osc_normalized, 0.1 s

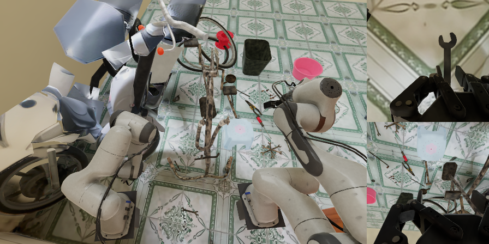R 346 -448 693, 45 1 -89, -1 100 1, 87. L 237 407 64, -18 32 -93, 88 47 0, 32. Camera -167 18 1434, 53 -2 -85, -7 -100 -2

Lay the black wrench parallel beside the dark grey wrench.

[0.000, 0.000, 0.000, 0.000, 0.000, 0.000, -1.00, -0.001, -0.002, 0.001, 0.000, 0.000, 0.000, 1.00]
